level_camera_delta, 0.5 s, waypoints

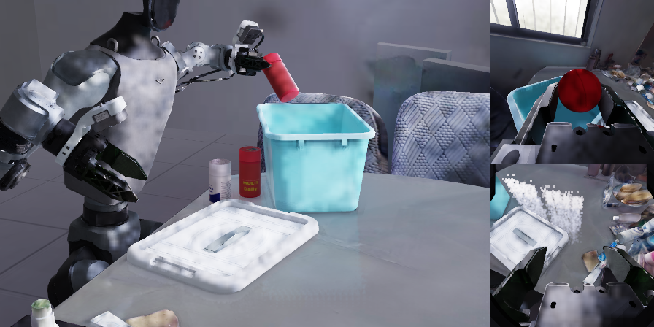R -153 272 775, 81 59 2, 1 1 -100, 82. L 63 181 1321, 75 2 -66, -66 -14 -74, 48. Camera 451, 0 30 96, 100 0 0

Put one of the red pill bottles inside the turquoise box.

R500500500 L603608449540493545457
